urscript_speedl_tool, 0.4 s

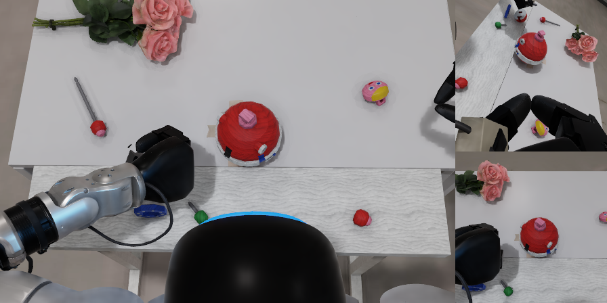R 246 642 303, -83 55 12, -16 -43 89, 0, tips -6 75 122, -10 82 120, -48 36 55. L -157 736 266, -41 76 51, 90 42 9, 16, tips 17 73 123, 17 95 127, 51 47 52. Camera 845, -6 93 35, 100 6 0

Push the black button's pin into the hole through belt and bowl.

speedl(in_tool([0.000, 0.000, 0.000, 0.00, 0.00, 0.00]), a=5) # right
rq_move(255) # right
set_thumb([0.000, 0.000, 0.000]) # right
set_index([0.000, 0.000, 0.000]) # right
set_middle([0.000, 0.000, 0.000]) # right
speedl(in_tool([-0.004, 0.064, -0.018, -0.02, 0.13, 0.34]), a=5) # left
rq_move(255) # left
set_thumb([0.000, 0.000, 0.000]) # left
set_index([0.000, 0.000, 0.000]) # left
set_middle([0.000, 0.000, 0.000]) # left
